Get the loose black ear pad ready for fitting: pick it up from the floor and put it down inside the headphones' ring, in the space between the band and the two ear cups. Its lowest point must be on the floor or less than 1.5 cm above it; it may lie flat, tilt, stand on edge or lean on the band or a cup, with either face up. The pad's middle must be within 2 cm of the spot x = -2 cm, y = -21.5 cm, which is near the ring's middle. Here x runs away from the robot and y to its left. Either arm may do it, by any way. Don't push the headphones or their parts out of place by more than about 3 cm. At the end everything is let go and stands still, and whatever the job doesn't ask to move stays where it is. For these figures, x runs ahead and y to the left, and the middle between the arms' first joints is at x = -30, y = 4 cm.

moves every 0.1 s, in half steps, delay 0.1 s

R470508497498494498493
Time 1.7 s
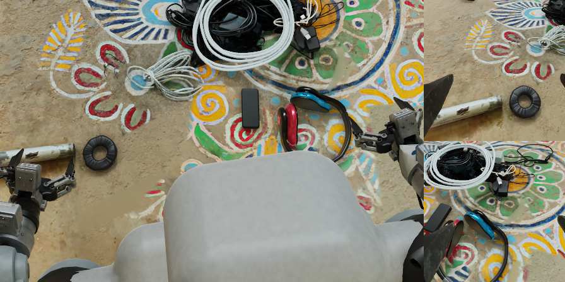C579 R582813336469558575591497541102e629722206 L419811311510556582599501487101e426730169

R442514493496486498493
R448508496498488500495
R448508498500490498492
R436516495498488498493
R422514495498488500495
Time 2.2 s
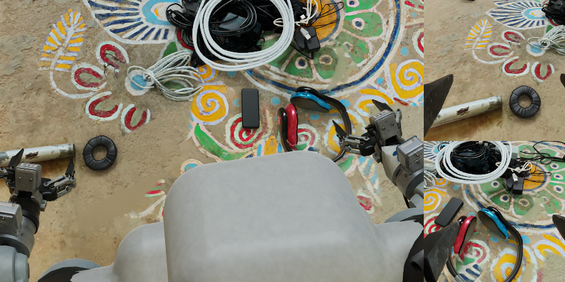C579 R570817334463560571587496549091e629726209 L419811311510556582599501487101e426730169

R452508498498492500500
R450508496498492500493
R438514495498490498493
R422514495498488498495
R450506498500492500500
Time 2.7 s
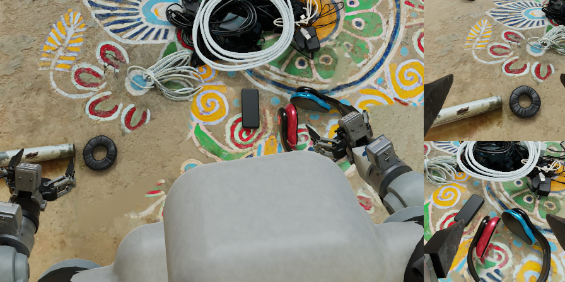C579 R555821333459563566582495557083e628732213 L419811311510556582599501487101e426730169

R450506498500492500493
R440514495498490498493
R424518493498490500495
R452510496498494500500
R454512497498494500493
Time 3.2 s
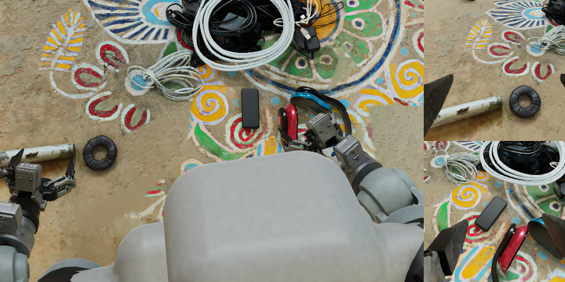C579 R541824331454564562578496562077e625739218 L419811311510556582599501487101e426730169

R440514497498490498493
R424518493498488498495
R452510496498492500500
R452512496498492500493
R440516495498490498493
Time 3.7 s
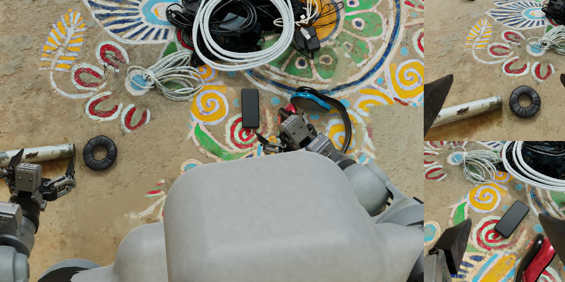C579 R529827330451566557573495568070e621747222 L419811311510556582599501487101e426730169

R423518491498488498495
R450510494498492500500
R452510496498492500493
R442516495498490498493
R423518491496488500495
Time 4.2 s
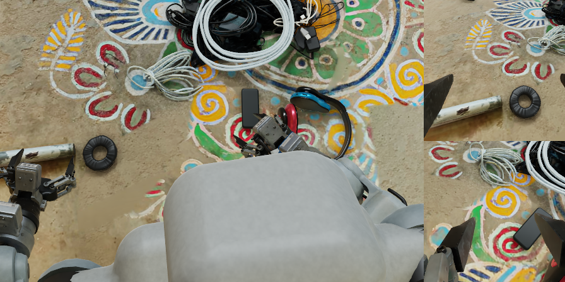C579 R512831328447568551566495575059e614754228 L419811311510556582599501487101e426730169

R450512494498494500500
R452510496498494498493
R440518495498490496493e474528535
R422516495498488500494e467532542
R454512497498492500500
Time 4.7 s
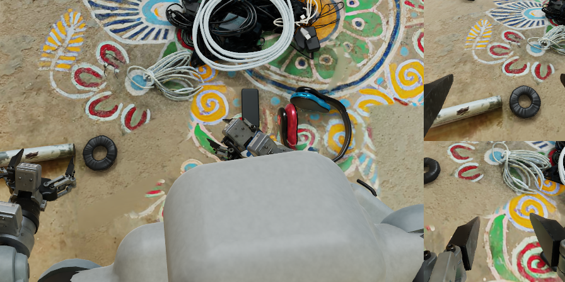C579 R499835327445570546560496580052e608761234 L419811311510556582599501487101e426730169

R454512495498492498493
R442518493498490496493
R423516491498488500495
R452512496498492500500
R454514497498492498500
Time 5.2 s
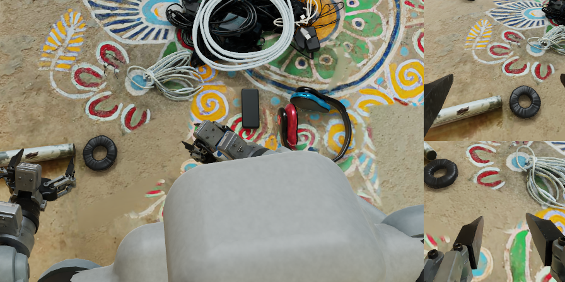C579 R485838325442571540554496584046e599766241 L419811311510556582599501487101e426730169

R442518495498490496500
R423518491496488498500
R452512494498492500500
R454514497498492500500
R444522496498490498500
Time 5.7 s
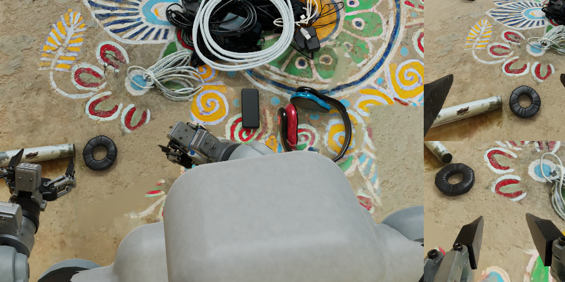C579 R471842324441573534547497588046e590771249 L419811311510556582599501487101e426730169

R426520495498488498500
R456516497498492498500e475508541
R458520499498492498500e474506547
R450528500498490496500
R438528499498490496500
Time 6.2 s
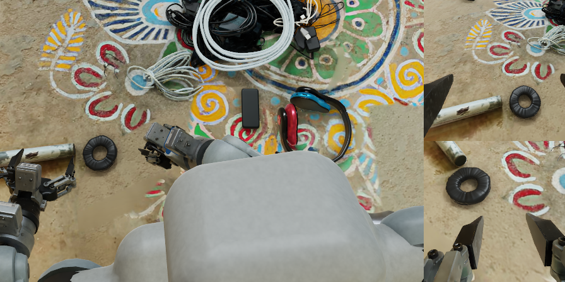C579 R459847323440575528540498591046e583773257 L419811311510556582599501487101e426730169

R454520499498492498500
R470522503498492498500e479500542
R475524505498494498500e483498544
R475520507500494498500
R478516501
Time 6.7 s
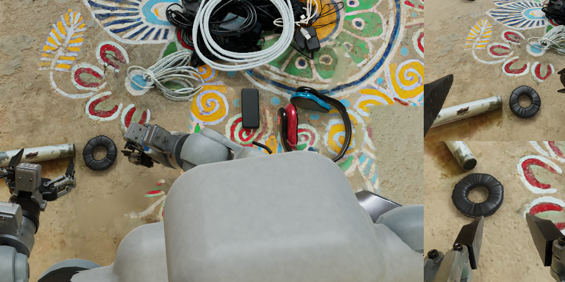C579 R450852324439576524535498594046e575773266 L419811311510556582599501487101e426730169

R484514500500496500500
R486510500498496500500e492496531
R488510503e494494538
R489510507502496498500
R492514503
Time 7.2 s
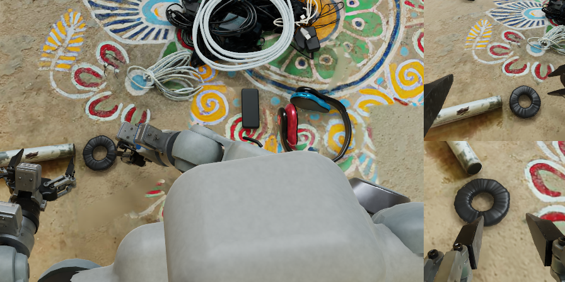C579 R446854324439576521532499595046e572772272 L419811311510556582599501487101e426730169

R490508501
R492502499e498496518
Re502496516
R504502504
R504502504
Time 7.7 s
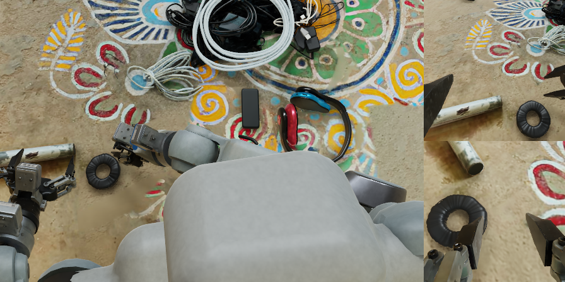C579 R444855324439576521531499595046e571772274 L419811311510556582599501487101e426730169

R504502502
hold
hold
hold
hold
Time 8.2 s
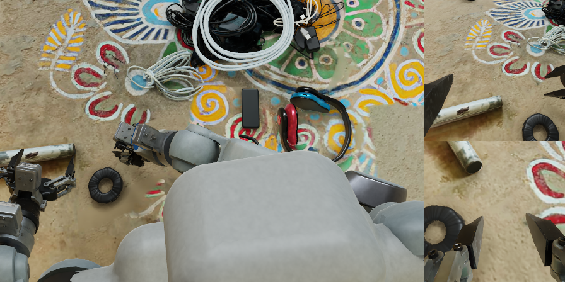C579 R445855323440577521531499595046e572772273 L419811311510556582599501487101e426730169

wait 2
R503498472498498496500
R508498447497498492500
R505498424497496494500
R505500418497496494500e514502480
R505502440e513500495
R486516464498498498500
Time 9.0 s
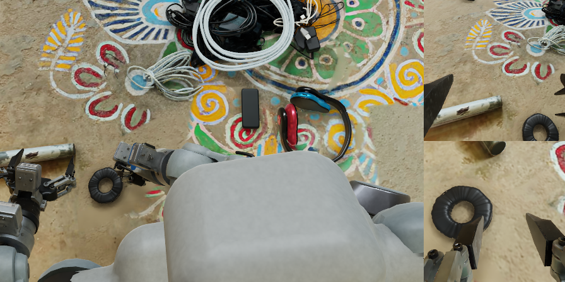C579 R447856310444581518530499595046e573773271 L419811311510556582599501487101e426730169

R476532479498498496500
R474534485
R481522492
R486520498e481496526
R484518502e482494532
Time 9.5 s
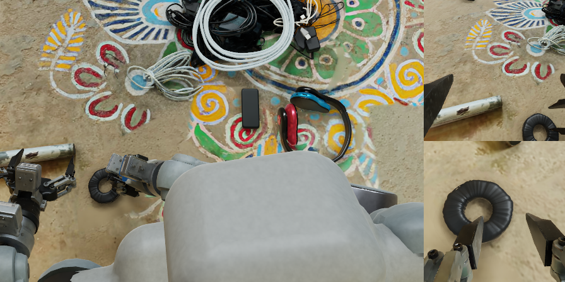C579 R443862306445582517530500596046e568773271 L419811311510556582599501487101e426730169

R485516506
R488512503
R488512499
R486510498e483494522
R486510498e483492526
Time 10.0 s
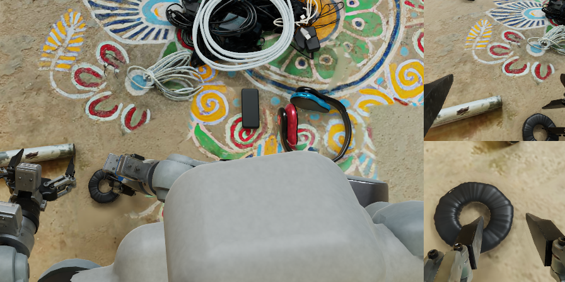C579 R440866307445582517529500596046e565772276 L419811311510556582599501487101e426730169

R489508505
R492504501500500498461
R494500497498500500461
R492496497500500500472
R494498497500500500491
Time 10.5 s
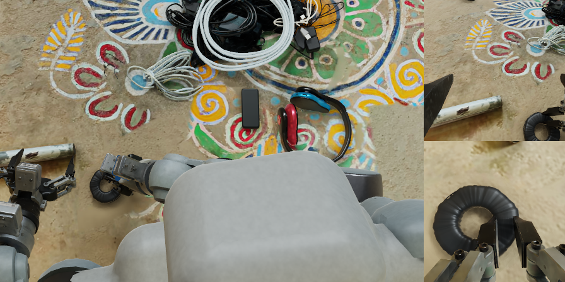C579 R440867308446582518529499596017e563771278 L419811311510556582599501487101e426730169

R494498497500500500491
R496498498500500502491
R496498498
hold
hold
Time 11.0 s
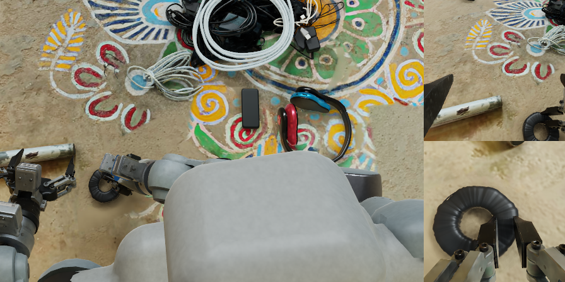C579 R439867308445582518529499596016e564771279 L419811311510556582599501487101e426730169

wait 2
R500472500
R502444500
R511420505
R523412509e549484542
R515444508e534484540
R501474508
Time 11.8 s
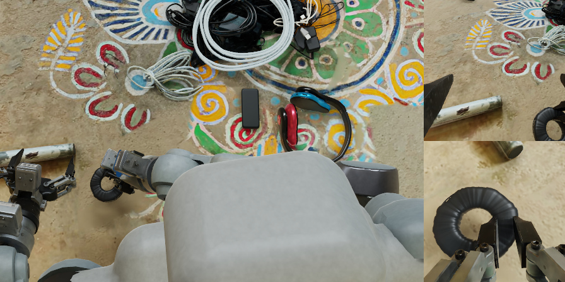C579 R442852309445582518530499595016e571770281 L419811311510556582599501487101e426730169

hold
hold
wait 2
R531496508
R561492515
R555494514e551480530
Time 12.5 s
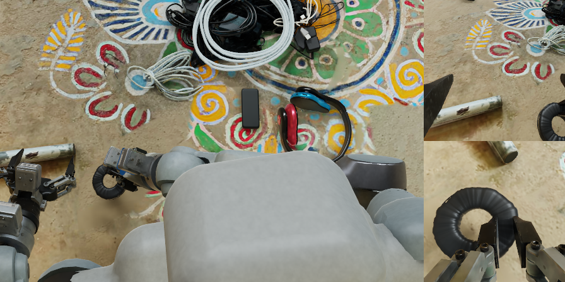C579 R450851310446582518530499595016e578767285 L419811311510556582599501487101e426730169

R549488514e548476536
R556484517502496500490
R572488518
R541490511
R537488508e537474526
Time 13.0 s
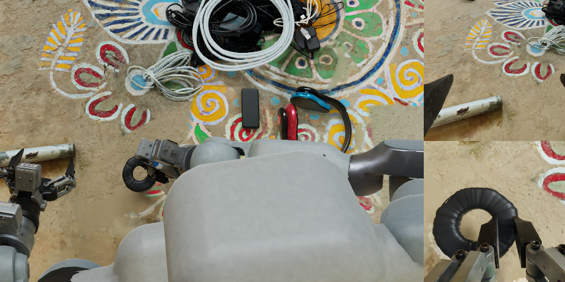C579 R463850313446582517529498596016e591762290 L419811311510556582599501487101e426730169

R551486512e551464532
R574490523
R543492511
R540490507
R551486510e546460523
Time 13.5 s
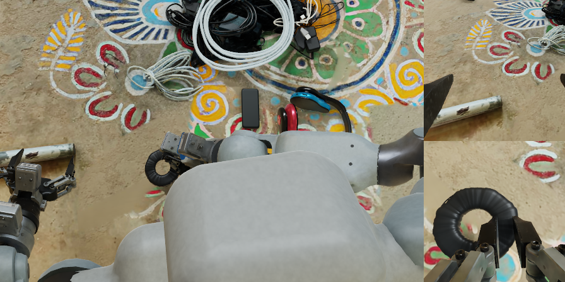C579 R474847315445582517528499596016e602755294 L419811311510556582599501487101e426730169

R572490518e558448525
R543490515
R541490509
R553488508
R576492519e554450506
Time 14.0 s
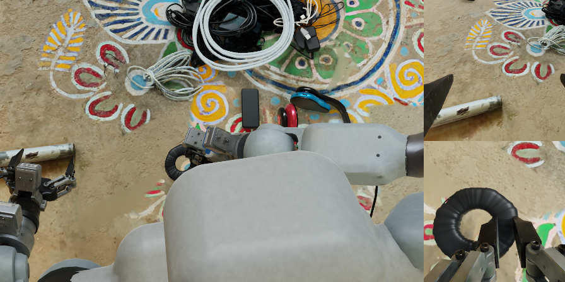C579 R489845318445582517529499596016e612747296 L419811311510556582599501487101e426730169

R543492511e529464513
R541492511
R553490510
R576494519
R543496511
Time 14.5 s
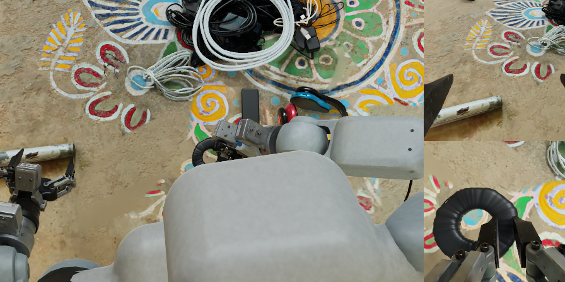C579 R504844322445582517529499596016e622737296 L419811311510556582599501487101e426730169

R541496511
R553494512
R576498521500498498490
R545498513
R545500513
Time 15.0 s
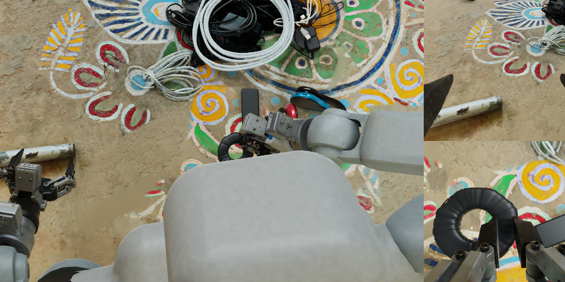C579 R517843325446582516528499596016e630729293 L419811311510556582599501487101e426730169

R557500513
R580502519
R549502516
R547502513
R557500515
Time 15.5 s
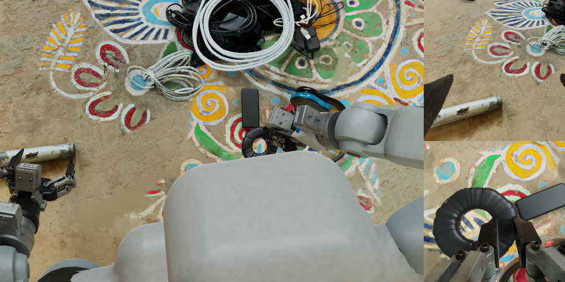C579 R528842327444582516527500596016e636722290 L419811311510556582599501487101e426730169

R582504522
R549502516e516486480
R547502513e514488480
R557500513
R582504520
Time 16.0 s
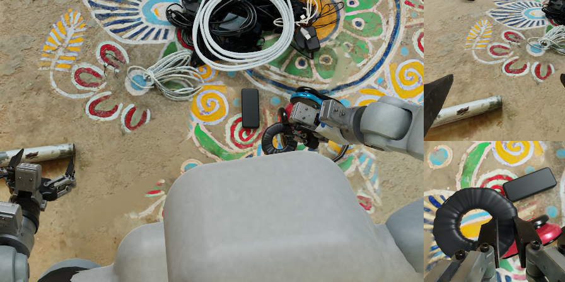C579 R543842330445582516527500596016e640717286 L419811311510556582599501487101e426730169

R553504514
R549504514
R557502515
R582506522
R568530518
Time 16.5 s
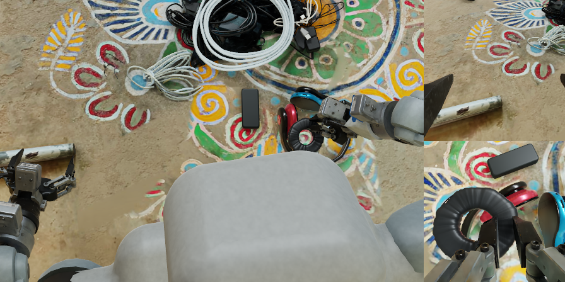C579 R559844334445582516528499596016e642714283 L419811311510556582599501487101e426730169

R551554510
R538564498
R521564490e484542500
R509558493e484544498
R497546492
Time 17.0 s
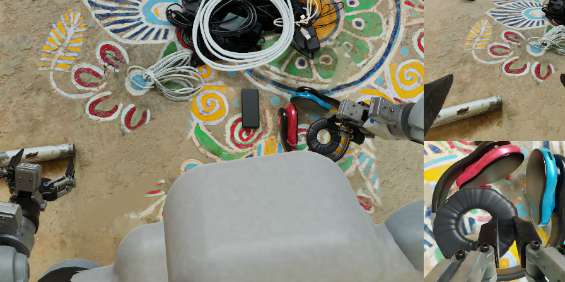C579 R565856334445582517528499596016e641718283 L419811311510556582599501487101e426730169

R500538496
R500524500
R500520500
R500520500
R500520498
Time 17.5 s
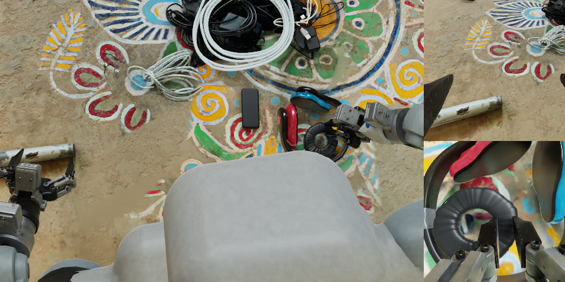C579 R565862334445582517528499596016e638723284 L419811311510556582599501487101e426730169

R500514498
R500512498
R498516498
R498518498
R498516498
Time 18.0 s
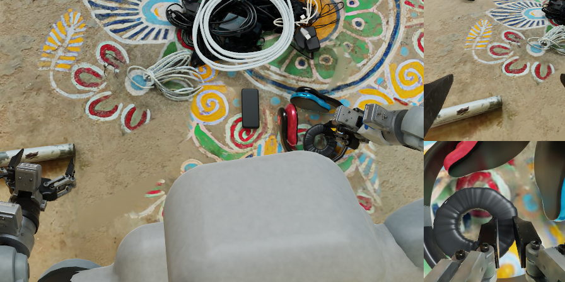C579 R565866334445582516528499596016e637726284 L419811311510556582599501487101e426730169

R500510498
R500506498
R498504498
R496502498
R496502498
R498502498
hold
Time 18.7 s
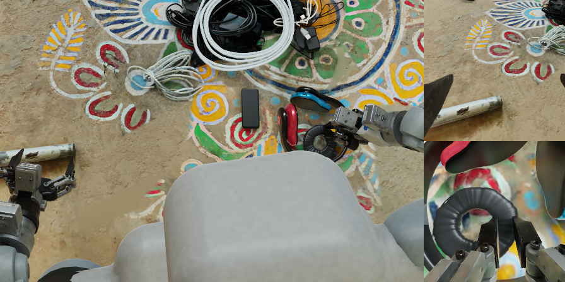C579 R566866334445582516528499596016e636727284 L419811311510556582599501487101e426730169

hold
hold
R500502500500500500514
R500506500
R500506500500500500515
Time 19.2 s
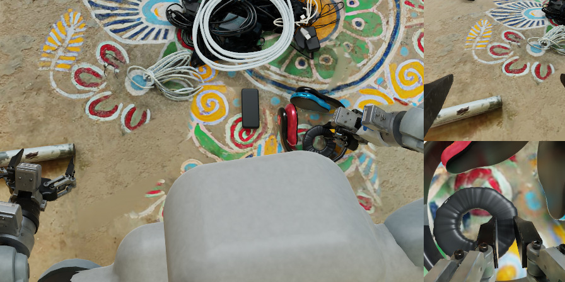C579 R565867334445582516528499596025e636726284 L419811311510556582599501487101e426730169

R500506500500500500508
R515482496500500500508
R527460491500500500505
R539432490
R533416494
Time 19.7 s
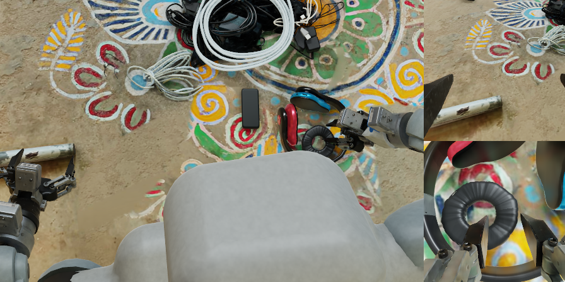C579 R570861331446582516527499596035e640721282 L419811311510556582599501487101e426730169

R522402499
R514398500
R508400499502500502540
R508404501502500502540
R502440500500500502540
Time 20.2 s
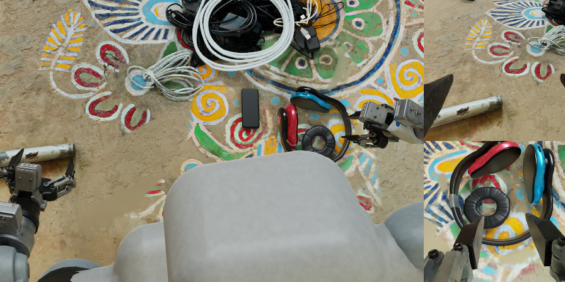C579 R576838330446582516527499596065e647705276 L419811311510556582599501487101e426730169

R497476506500500500536
R496494502500500500525
R500496502500500500514
R500496504
R500496504
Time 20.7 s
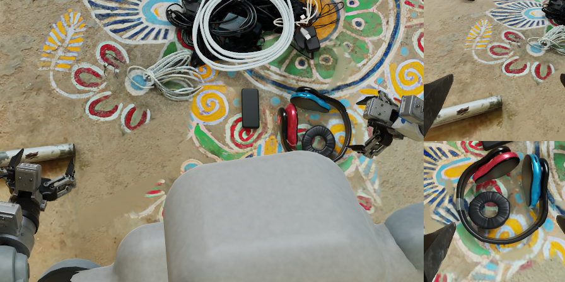C579 R576836330446582516527499596101e648701274 L419811311510556582599501487101e426730169

R500496504
hold
hold
hold
hold
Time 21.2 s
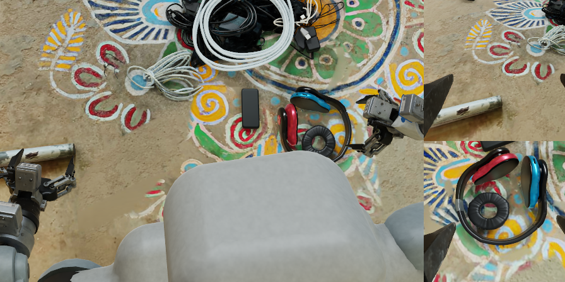C579 R576835331446582516527499596101e648701274 L419811311510556582599501487101e426730169

hold
hold
hold
hold
hold
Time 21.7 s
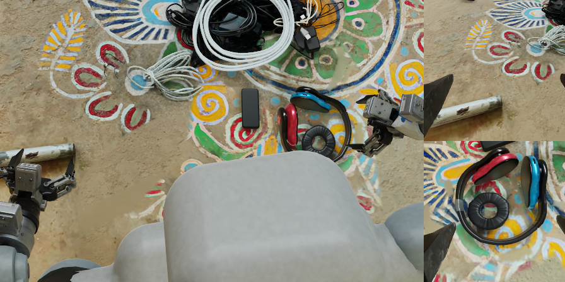C579 R576835331446582516527499596101e648701274 L419811311510556582599501487101e426730169

hold
hold
hold
hold
hold
